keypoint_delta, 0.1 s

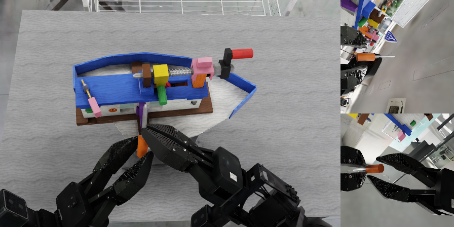R 12 524 199, -85 -37 38, -13 -56 -82, 7. L 1 553 180, 67 -41 62, 41 -49 -77, 36. Camera 867, 8 91 40, 100 -8 0

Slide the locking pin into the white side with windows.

R500500500500497495501504506 L501499501498502504502498497
